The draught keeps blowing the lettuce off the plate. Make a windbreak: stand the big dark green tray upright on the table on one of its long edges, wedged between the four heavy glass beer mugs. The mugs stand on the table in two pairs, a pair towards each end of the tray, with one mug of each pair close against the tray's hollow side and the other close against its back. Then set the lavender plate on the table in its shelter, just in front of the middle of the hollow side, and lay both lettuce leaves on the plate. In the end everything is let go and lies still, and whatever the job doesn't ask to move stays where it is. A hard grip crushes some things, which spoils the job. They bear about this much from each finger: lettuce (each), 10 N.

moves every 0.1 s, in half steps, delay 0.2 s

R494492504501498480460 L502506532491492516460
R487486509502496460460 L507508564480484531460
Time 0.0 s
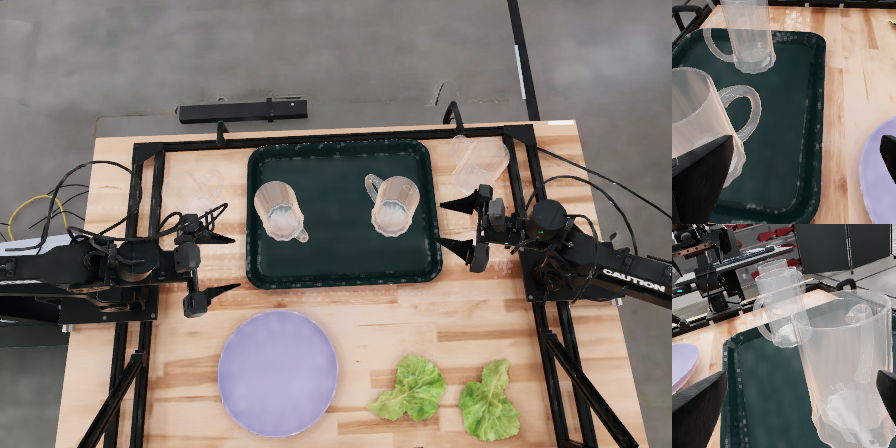C572 R545711318403515521524524594080 L448700294584552517518503402080

R473476515503492436466 L509512605469472548466
R465478518504490420485 L511518629465464562485
R433482523504486418495 L511520643466456568495
R405496525502484422500 L509518641473454567500
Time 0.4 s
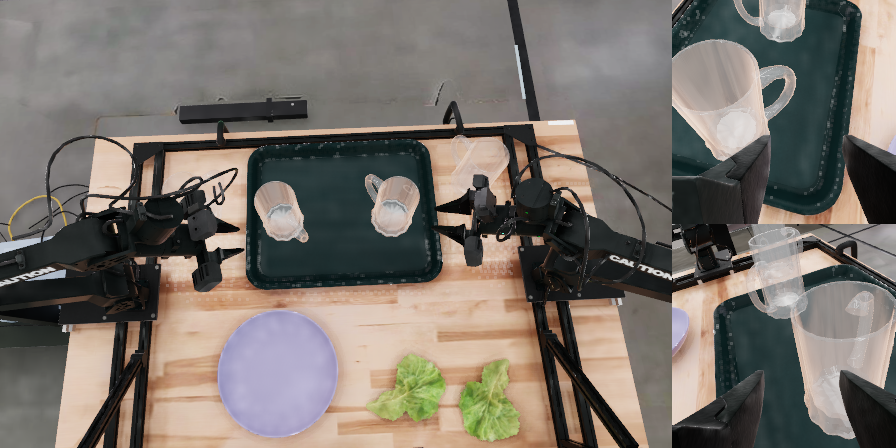C572 R541708320412544517526516595038 L449701309566573518532495405037

R421498518498482422500 L508514615481460553500
R454490508496480420500 L505510588488468541500
R480492503495482434500 L504504542493484522500
R488494501497486448500 L499500514498494508500
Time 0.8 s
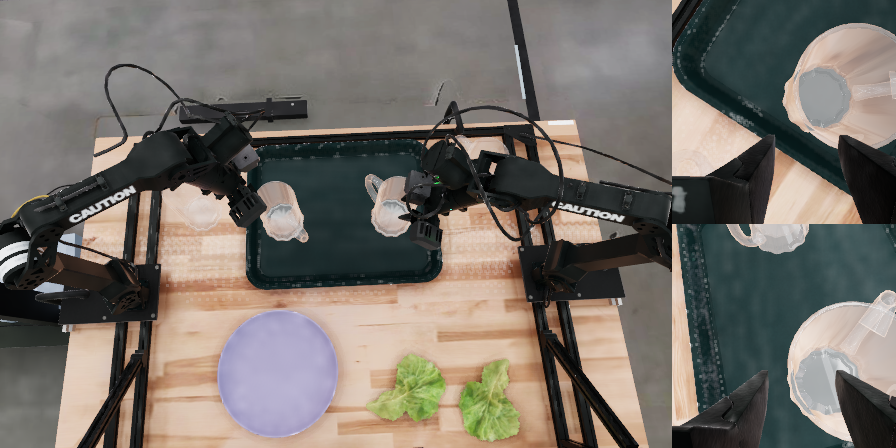C572 R527707324449586507519503598035 L451705334525596516559498420034

R492494504499492474500
R498498502501498490500
hold
hold
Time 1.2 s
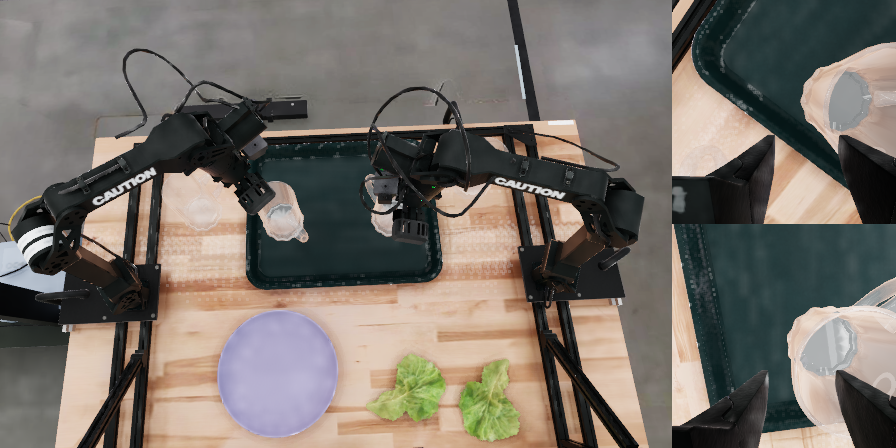C572 R525707323477597502511501599035 L451705338517597515563501423034

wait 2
R502516498 L512500497
R504530492 L526502491
R498542496 L526514495
R490544497 L520528499
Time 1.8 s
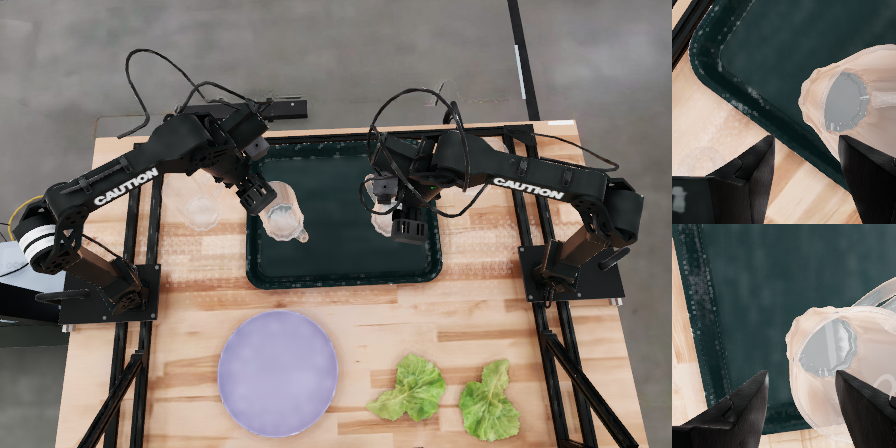C572 R525709323478597502511501599035 L453705337517597515563501422034

R490542501 L514542507
R490540499 L512548507
R494526500500500500465 L510548509
R498510500500500500465 L510544509
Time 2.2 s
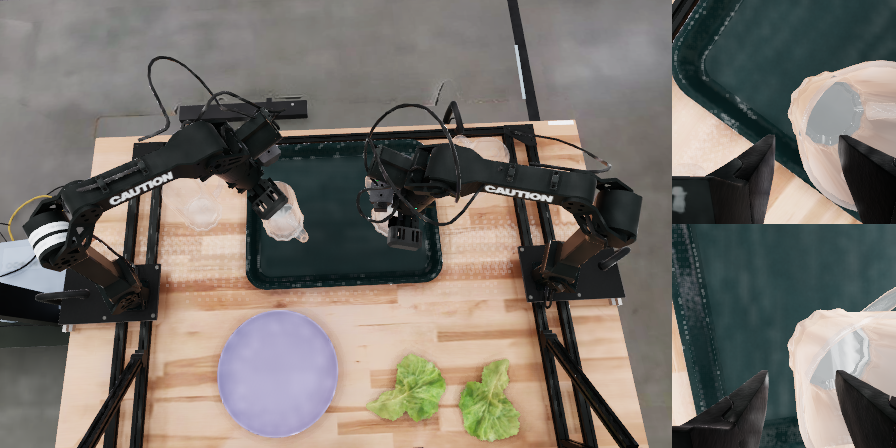C572 R524717323477597502511501599035 L456711337517597515563501422034

R500500502500500500477 L506528506500500500466
R500500498498500500494 L502512502500500500466
R500500500500500502494 L500500500500500500478
R498500500500500502494 L500500500500500500493
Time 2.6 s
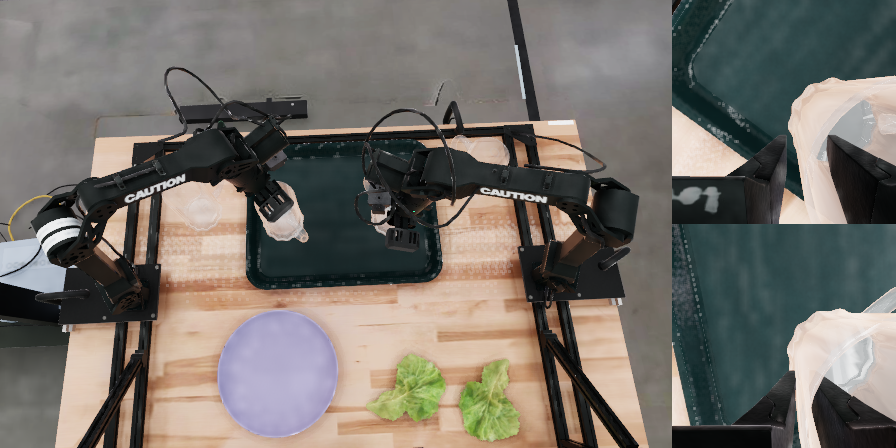C572 R523719323478597502511500599007 L458719339517597515563501422015

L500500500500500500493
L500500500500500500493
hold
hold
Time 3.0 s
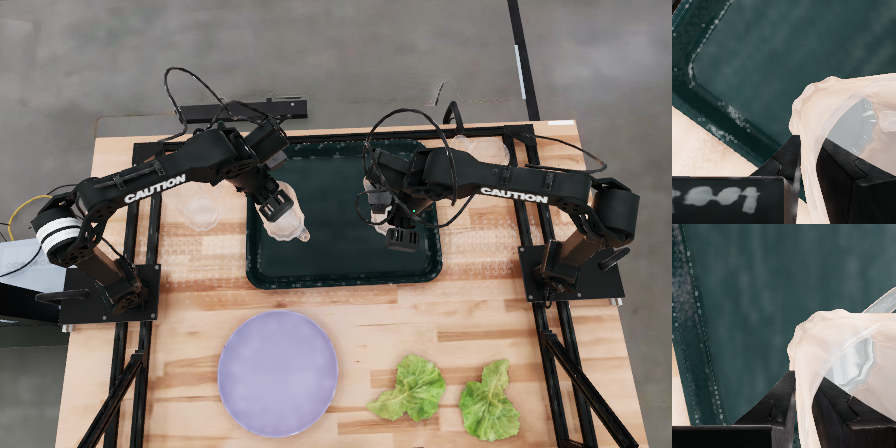C572 R523719323477597502511500599007 L458719339517597515563501422008

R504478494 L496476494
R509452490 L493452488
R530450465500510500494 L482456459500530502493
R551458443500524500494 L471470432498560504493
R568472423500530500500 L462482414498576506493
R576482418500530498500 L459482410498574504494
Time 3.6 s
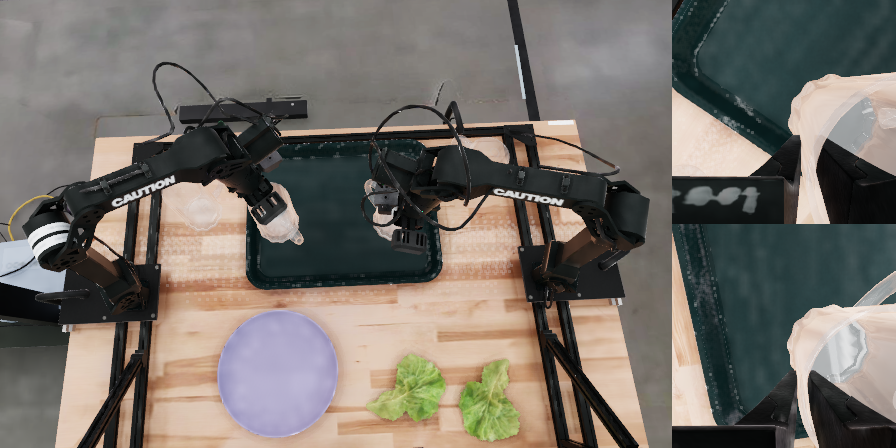C572 R527712318477597503515501599005 L455713334516598513554502416007

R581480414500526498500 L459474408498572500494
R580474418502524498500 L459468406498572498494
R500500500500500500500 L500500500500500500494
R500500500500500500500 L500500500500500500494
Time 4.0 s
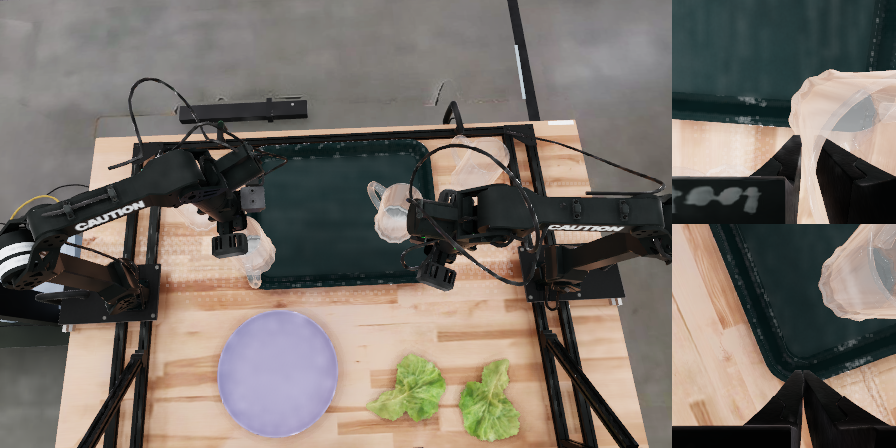C572 R541706301479598508534500594000 L447709316518598501505500400007

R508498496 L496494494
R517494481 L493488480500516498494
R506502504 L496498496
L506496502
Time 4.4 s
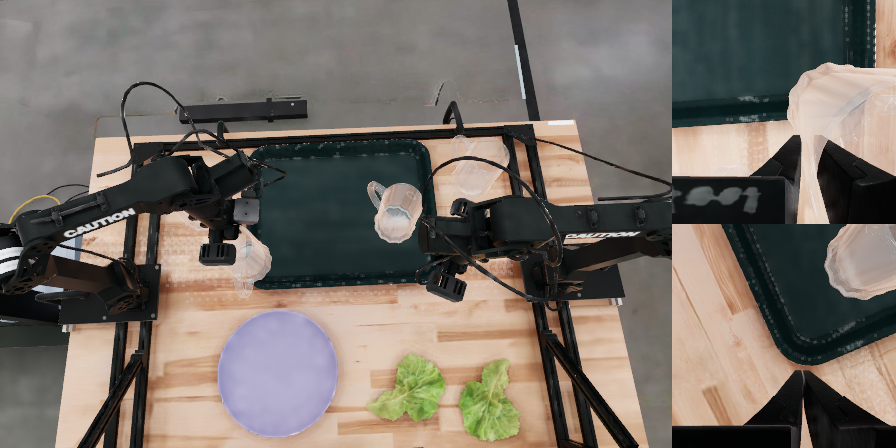C572 R544705299480598508537500593000 L445708313517599498497499400007

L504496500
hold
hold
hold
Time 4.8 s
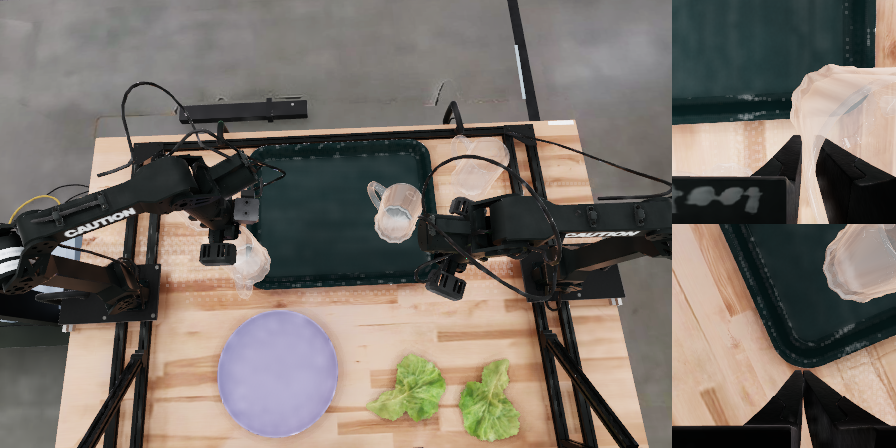C572 R543705299480598508536499593000 L446708313517598499498499400007

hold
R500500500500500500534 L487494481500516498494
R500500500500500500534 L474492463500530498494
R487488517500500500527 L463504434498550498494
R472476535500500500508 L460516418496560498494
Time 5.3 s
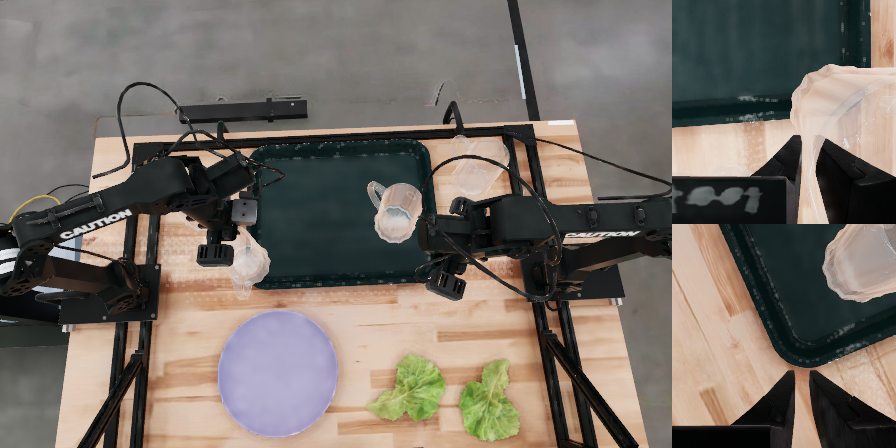C572 R544705299480598509536499593017 L445707311519598498492499400007

R446484569500502500500 L462524418496562496494
R429498592 L468526422498560492494
R435504587 L481530449498540494494
R451502566500502500500 L489534471498522498494
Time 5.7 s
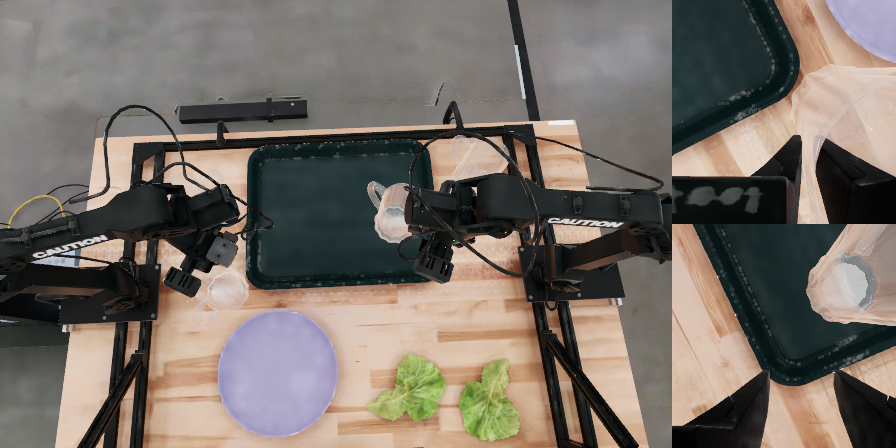C572 R536703309480598509537499593034 L437710296518598488454498411007

R474500533 L497534490500506500494
R491500512 L498534496
L500526500
L500518500
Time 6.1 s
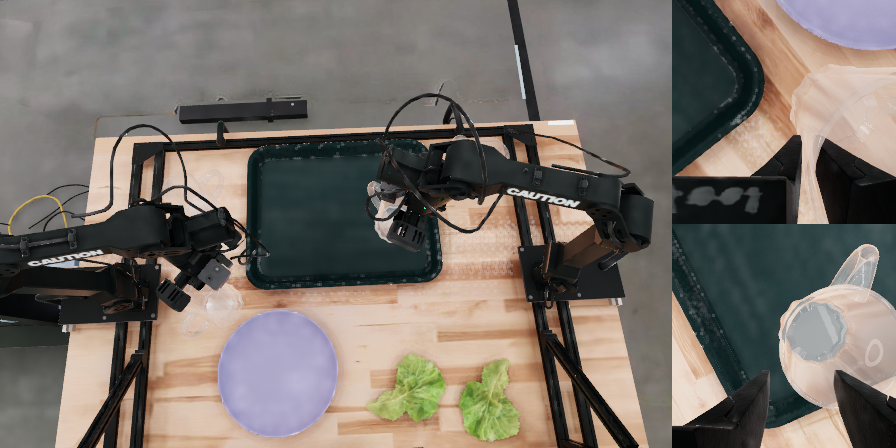C572 R528704321480598509539499592034 L435716290518597484441498419007

L500508500
hold
hold
hold
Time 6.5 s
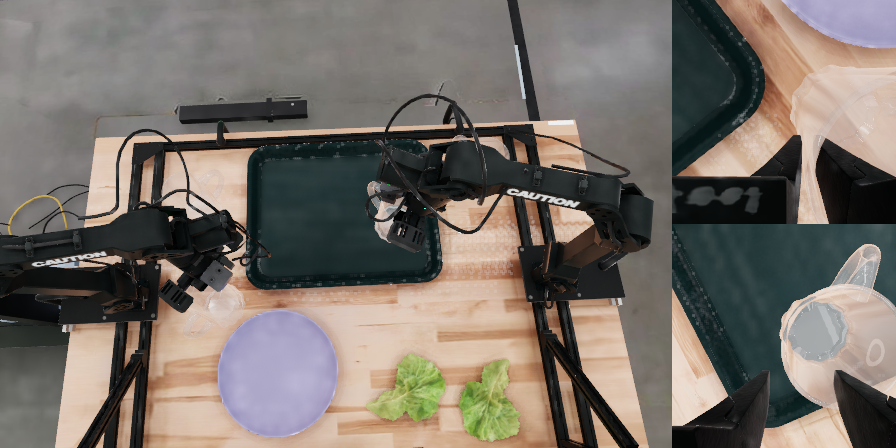C572 R528704320480598509538499592034 L435719290519597485442499419007

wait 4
R488512495500496502500 L498502500500500500528
R478524491500494504500 L498500500500500500528
R476544495 L492472508500500500522
R482558503 L487442513500500500505
R486562507 L472430539500480502500
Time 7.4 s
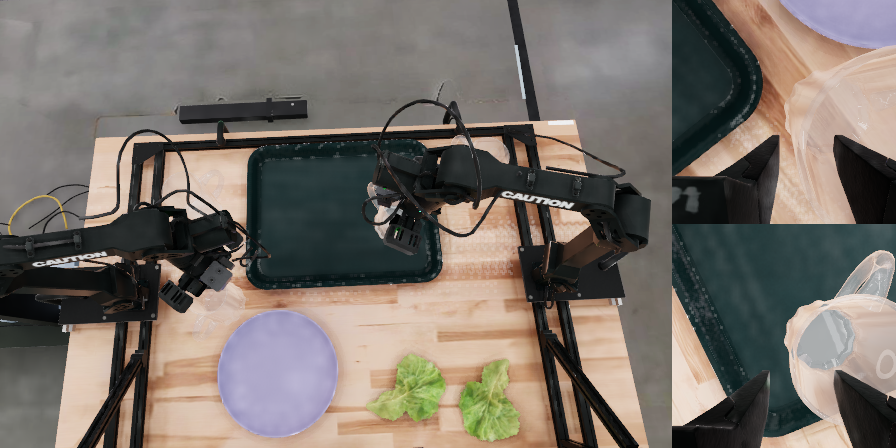C572 R526707319479597508536500593034 L435718290519597484442498419031

R486558505 L459432560502462504500
R490534503502500500467 L443454595504434506500
R498512500502500498467 L434474615504416508500
R500498502500500500478 L429494625504406504500
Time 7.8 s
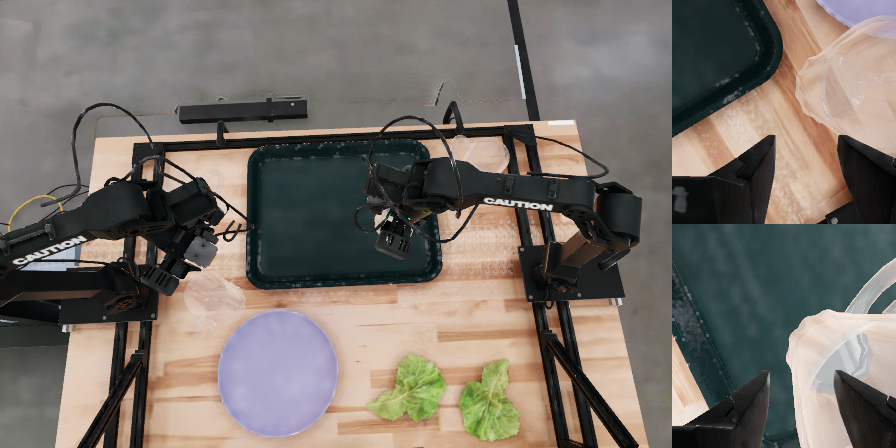C572 R523718320478597508536500593028 L429706299519597488458497409033

R500500500500500500494 L429500625504406502500
R498498500500500500495 L432502623502408498500
R500500500500500500495 L432498623502410494500
R498500500 L445496599504426494500
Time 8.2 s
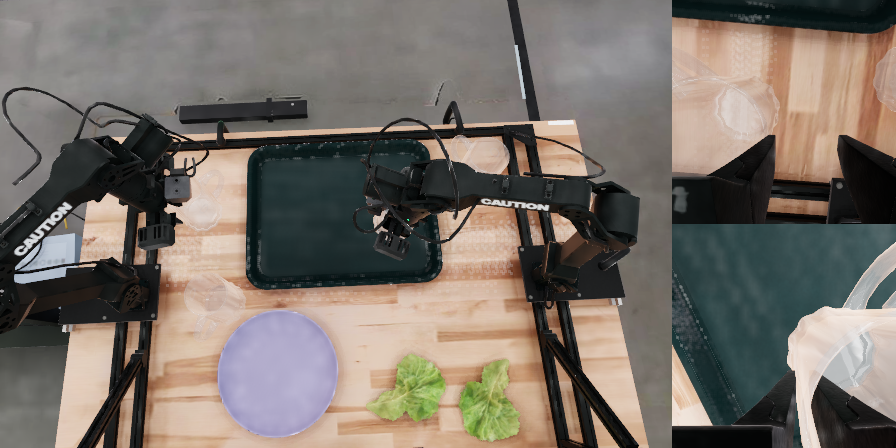C572 R523719320479597508536500593007 L415704323519598502520499402033

L456496576504444494500
L480496539502472496500
L491498514500492498500
hold
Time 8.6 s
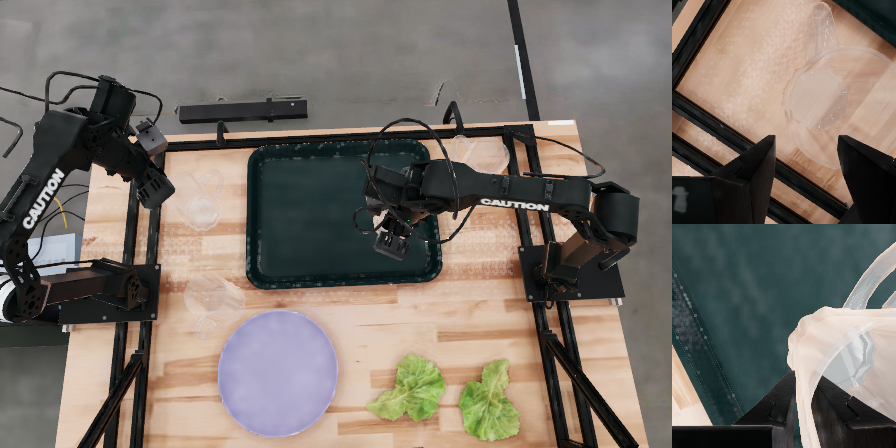C572 R523719320479597508536500593007 L405704341518597513562499422033

hold
hold
hold
R506474492 L508518504
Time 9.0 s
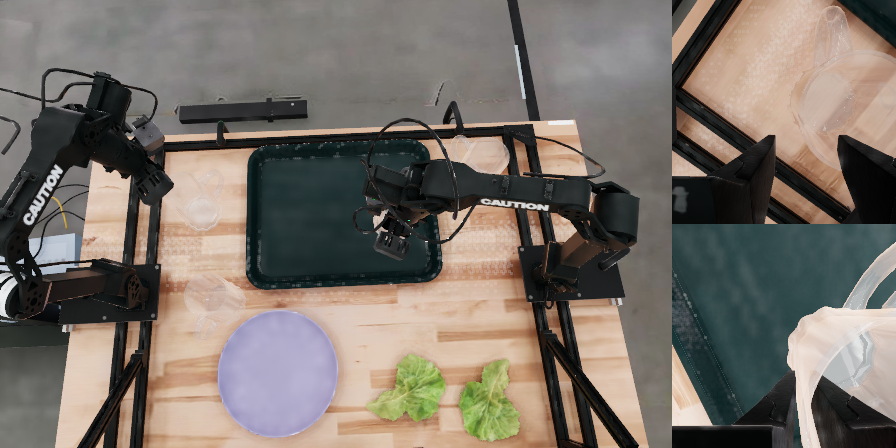C572 R523719320479597508536500593007 L404704342519597514563499422033

R513448487500502500495 L513540511
R540452460500522500495 L515552513
R568468431500540500495 L513556511
R586480416500548500495 L510554509
R591478411500548500495 L510552509
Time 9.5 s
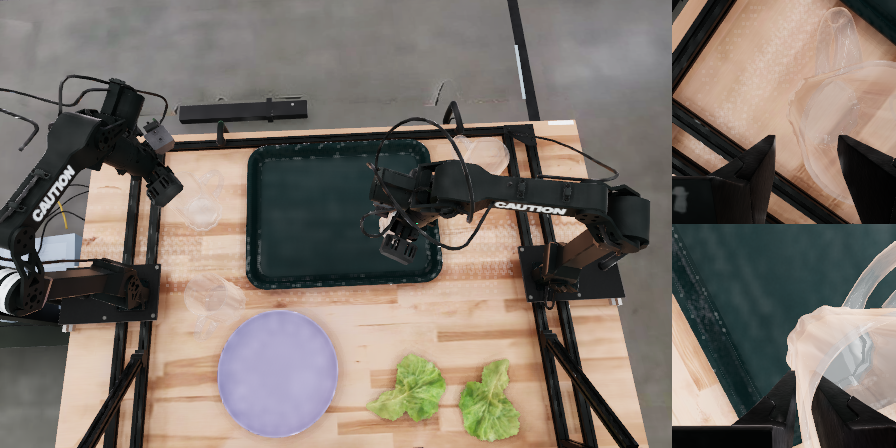C572 R528712315481598510543500590006 L407712344519597514563499422033

R591482411502548500495 L506532504500500502466
R591488411502548500495 L502512502500498502466
R582504420502546502495 L500500502502498500478
R574516430502542502495 L500500500500500500493
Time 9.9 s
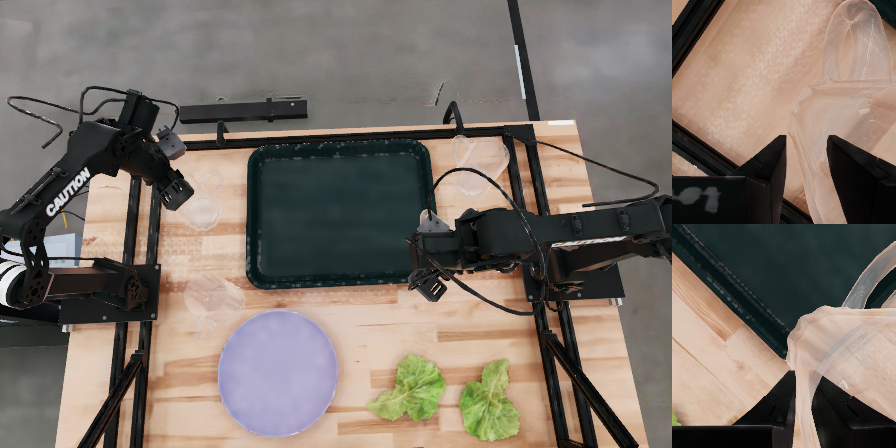C572 R545708296486598517571497571006 L408720345518597514563499422015

R548528458502524502495 L500500500500500500493
R525534481502510502495 L500500502500500500493
R508538496
R500538500
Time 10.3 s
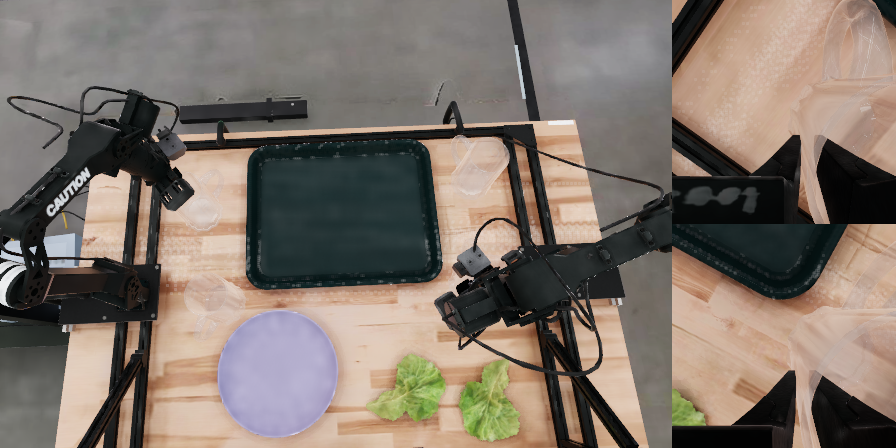C572 R558712284491597522585496552006 L408720345518597514563499423008

R500528500
R502518502
R500508502
hold
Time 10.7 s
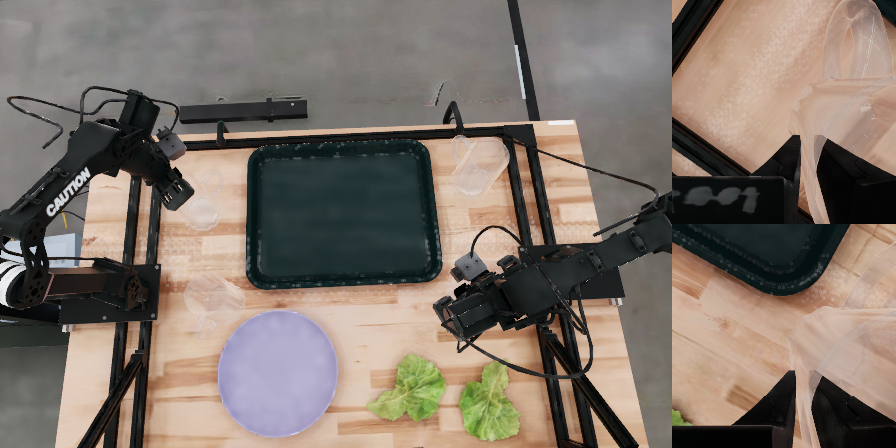C572 R558719284489597522585497552006 L408720345518597514563499423008

hold
hold
R502500500500500500529 L500476502
R500500500500502500529 L498452506
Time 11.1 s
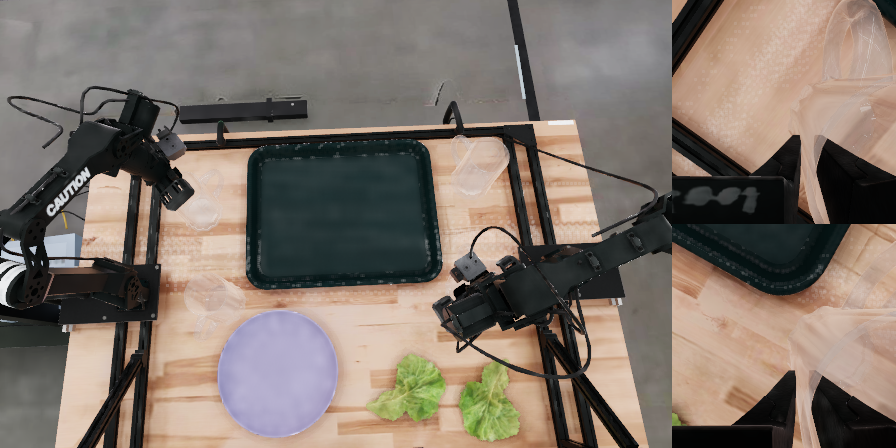C572 R558720284489597522585497552006 L408720345518597514563499423008

R504472500500502500522 L494454544502512498493
R508442496500500500505 L488472579502524498493
R510434535498514500500 L485488603502530500493
R510442577496530498500 L482494609500530500493
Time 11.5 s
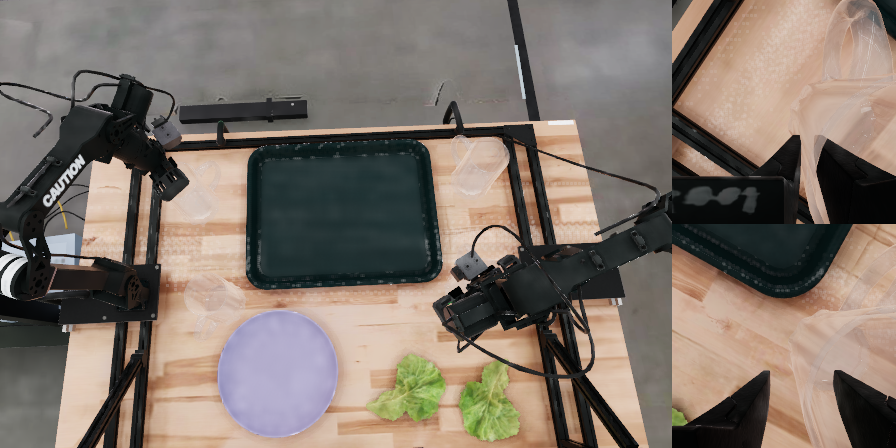C572 R558716284489597523585498552033 L407714350519598512560498420008

R518468615496544500500 L486504585500524498493
R527486632498544500500 L489508564502518498493
R551498633498542498500 L496520530500510500493
R570498626498538498500 L499526512
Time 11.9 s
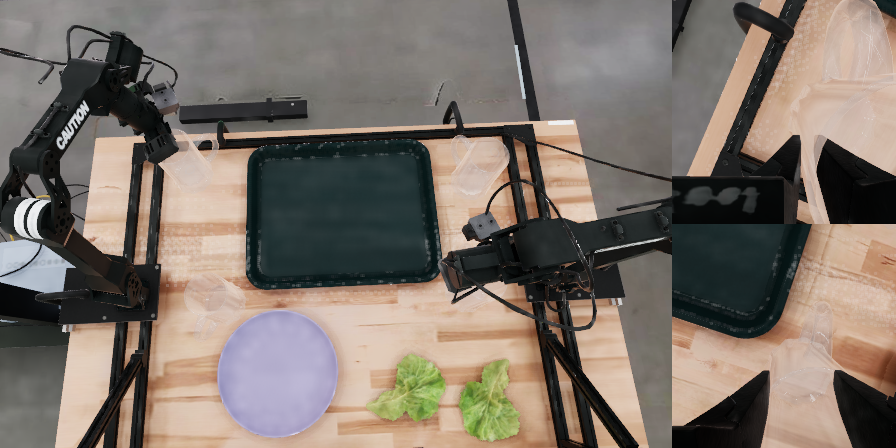C572 R560706297494597523593498536033 L404714368521597508545498411008

R574498622500538498500 L500524500
R572498624500538500500 L500516498
R564498625500540500500 L502504500
R557496629502542500500
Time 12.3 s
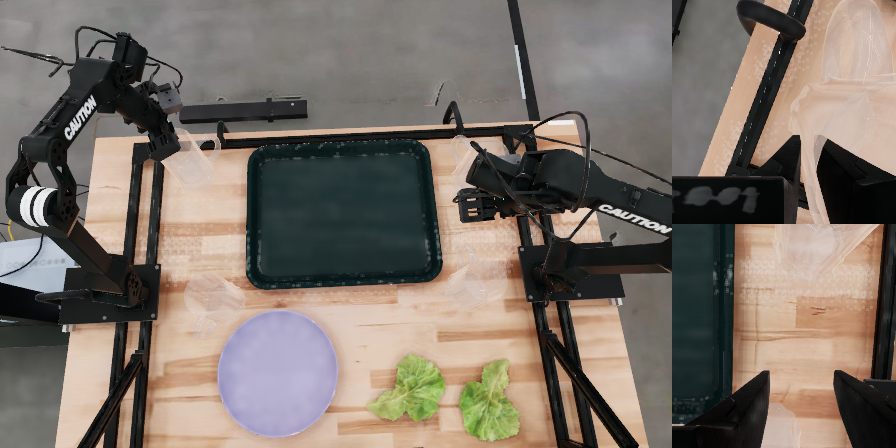C572 R574705327501597523600498505033 L404720372522597507541497409008

R541496604500532500500
R532496582502526500500
R514500541500512500500
R503502514
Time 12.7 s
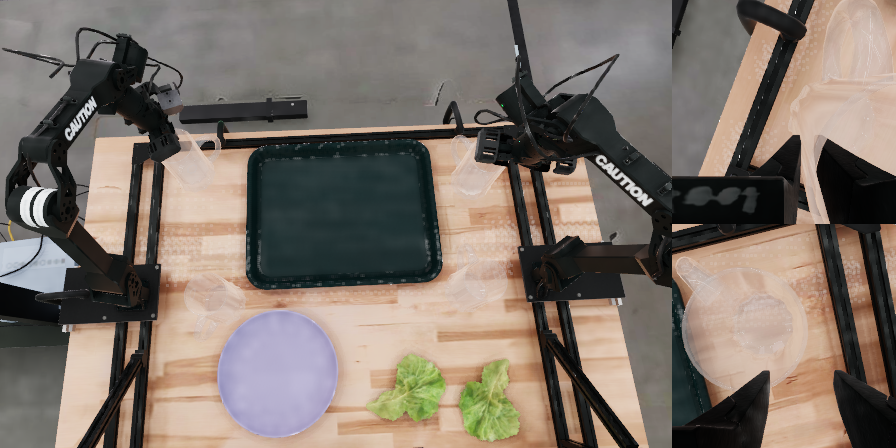C572 R584704350506597523598498480033 L404720372522597507541497409008

hold
hold
hold
hold
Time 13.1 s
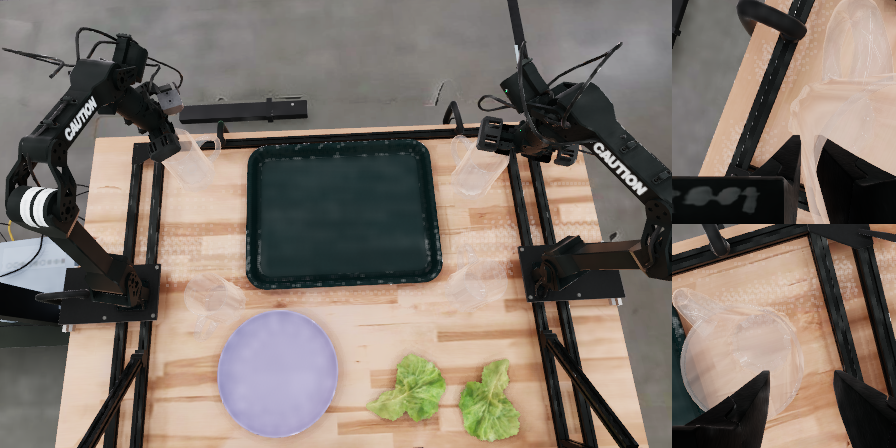C572 R585704353507597523597498477033 L404720372522597507541497409008

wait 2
R500522500 L500500500502500500527
R502542504 L500502498502500500527
R504552508 L492474496500500500521
R503552512 L486448491
R503552514 L503426472494492498490
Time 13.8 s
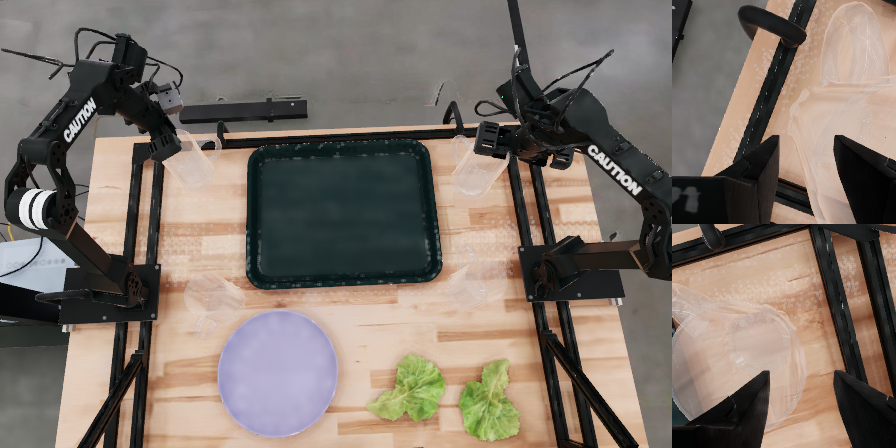C572 R585709353507597522597498477033 L404719372523597508541498409029

R501550514 L524426453490486493490
R502530508500500500467 L566450431483474487493
R500510502500500500467 L594476417477466483500
R500500500500500500479 L607500403473462483500
